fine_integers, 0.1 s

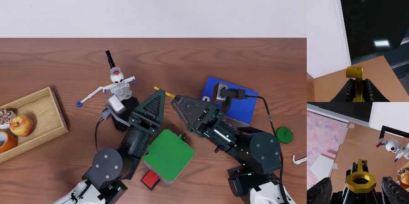R 310 -54 325, 56 80 22, 33 3 -94, 53. L 328 -14 328, 84 -46 28, -33 -3 94, 5. Camera 74 -4 803, 44 1 -90, 0 -100 -1
30981,-5355,32462,-13664,2420,-7297,5336,32822,-1354,32796,12312,5802,10705,505

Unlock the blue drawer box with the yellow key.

31591,-5139,32160,-13723,2566,-7293,5386,32821,-1349,32776,12322,5805,10704,0
